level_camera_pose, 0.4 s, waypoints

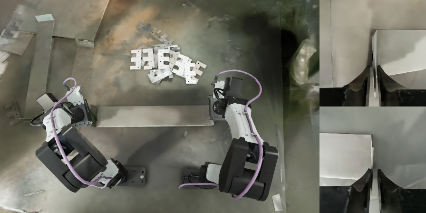R 232 863 244, -6 95 30, 100 6 3, 11. L -275 866 231, 25 86 45, 94 -32 8, 12. Camera 890, 1 95 31, 100 -1 0
R558716311494595530600506503011 L431716308525586545594468508012

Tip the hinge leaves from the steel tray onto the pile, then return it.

R557716311492595531600507502036 L432716308526585546594467508036
